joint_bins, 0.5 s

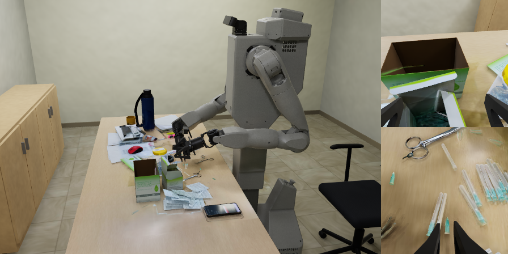R joints -7 -32 41 96 9 -17 62, 393 -17 37, -10 69 -72, 99 8 -6, 15. L joints -30 4 2 -125 4 26 0, 455 227 200, 93 -3 -36, -4 -100 -1, 89. Camera 574 1788 904, -12 -93 -34, -99 12 0

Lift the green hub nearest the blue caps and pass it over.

127 130 129 121 129 132 128 44 128 128 128 128 128 128 128 251
